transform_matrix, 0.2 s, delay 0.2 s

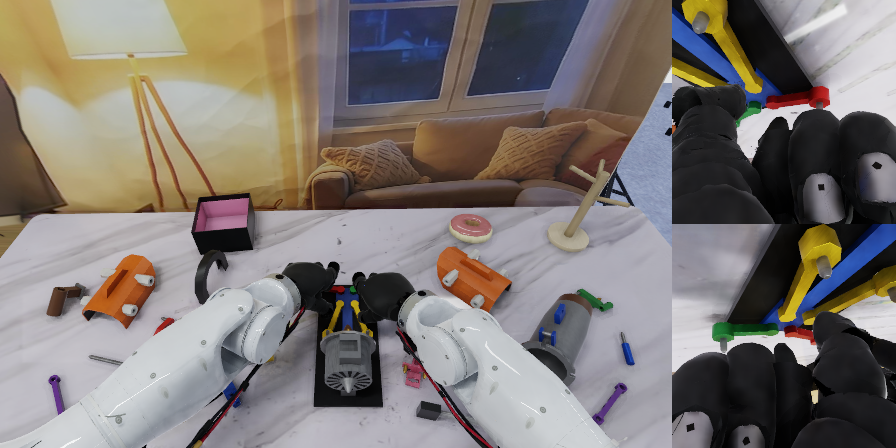R 519 -56 60, 10 46 -88, -99 8 -7, 30, tips -58 -110 191, -46 -149 201, -50 -116 104, -25 -109 113, -14 -106 108. L 534 17 66, 10 -50 -86, 99 8 7, 29, tips -23 118 209, -9 145 208, -23 116 122, -2 109 119, 11 106 111. Camera 88 -19 703, 71 2 -70, 1 -100 -2
right matrix: -0.036 -0.994 0.100 0.519 -0.884 0.078 0.461 -0.056 -0.466 -0.071 -0.882 0.060; gripper: 0.030; thumb: -0.058 -0.110 0.191; index: -0.046 -0.149 0.201; middle: -0.050 -0.116 0.104; ring: -0.025 -0.109 0.113; little: -0.014 -0.106 0.108
left matrix: -0.034 0.994 0.104 0.534 0.863 0.081 -0.499 0.017 -0.504 0.073 -0.861 0.066; gripper: 0.029; thumb: -0.023 0.118 0.209; index: -0.009 0.145 0.208; middle: -0.023 0.116 0.122; ring: -0.002 0.109 0.119; little: 0.011 0.106 0.111

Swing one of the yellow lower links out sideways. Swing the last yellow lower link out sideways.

right matrix: -0.043 -0.994 0.104 0.500 -0.871 0.089 0.482 -0.050 -0.489 -0.069 -0.870 0.059; gripper: 0.029
left matrix: -0.061 0.991 0.117 0.510 0.863 0.111 -0.493 0.007 -0.502 0.071 -0.862 0.064
